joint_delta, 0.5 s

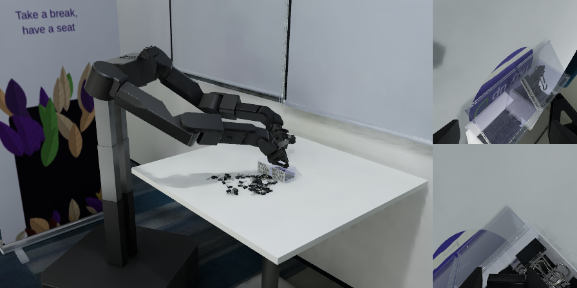R joints -62 -7 69 -35 -78 -16 33, 656 99 69, 53 43 -73, 30 -90 -31, 28. L joints 45 -29 -29 49 113 35 -58, 598 263 58, 40 -72 -56, 62 -24 75, 60. Camera 987 -1670 802, -32 88 -34, 94 34 0

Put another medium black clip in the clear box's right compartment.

R500512500470500485507499 L500500500500500500500501
